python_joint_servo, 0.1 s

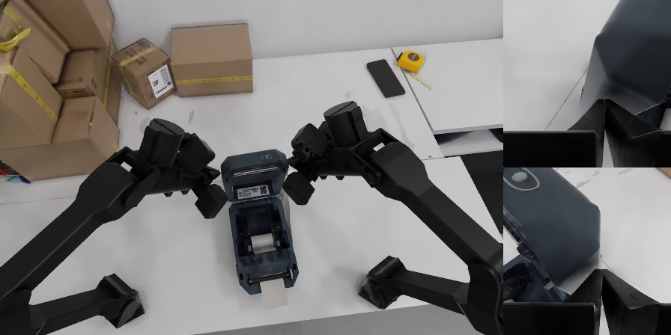R joints -22 68 66 -45 -16 -17, 255 -103 248, 42 57 -71, 81 -58 1, 0. L joints 25 69 66 -43 12 12, 237 67 247, 39 -59 -71, -83 -56 1, 0. Camera -81 3 851, 48 -2 -88, -6 -100 -1
right.servo_j([-0.378, 1.180, 1.146, -0.790, -0.279, -0.304])
right.gripper.move(0.000)
left.servo_j([0.435, 1.203, 1.156, -0.758, 0.213, 0.201])
left.gripper.move(0.000)

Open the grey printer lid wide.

right.servo_j([-0.385, 1.209, 1.156, -0.777, -0.299, -0.311])
left.servo_j([0.455, 1.229, 1.165, -0.744, 0.235, 0.221])
